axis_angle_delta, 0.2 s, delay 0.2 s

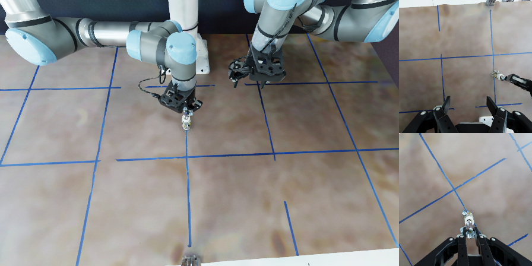R 446 -1 157, 0 1 -100, -53 -85 0, 24. L 451 214 301, 0 0 -100, -9 -100 0, 88. Camera 846 3 805, -41 6 -91, 6 100 4

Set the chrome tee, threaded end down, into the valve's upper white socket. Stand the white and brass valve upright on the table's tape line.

right position: 0.0 -0.2 -0.9; rotation: -0.71 0.16 -0.69 0.1; gripper: 0.0
left gripper: 8.8
